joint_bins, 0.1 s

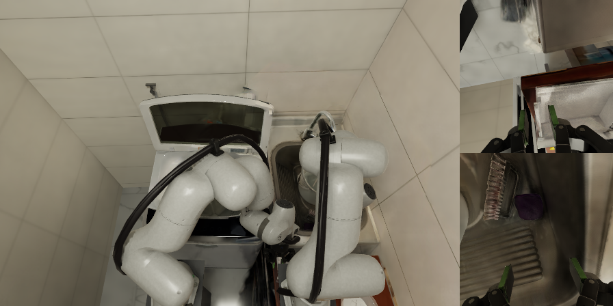R joints 4 46 -24 -138 80 144 2, 312 -385 -1, -4 33 -94, -99 8 7, 78. L joints -34 48 -28 -132 -13 159 -43, 91 -169 22, -51 -2 -86, 2 -100 1, 32. Camera -97 23 1270, 52 3 -85, 4 -100 -1

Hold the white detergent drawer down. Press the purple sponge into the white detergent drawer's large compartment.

132 116 121 120 117 127 135 227 133 116 124 123 126 121 128 94
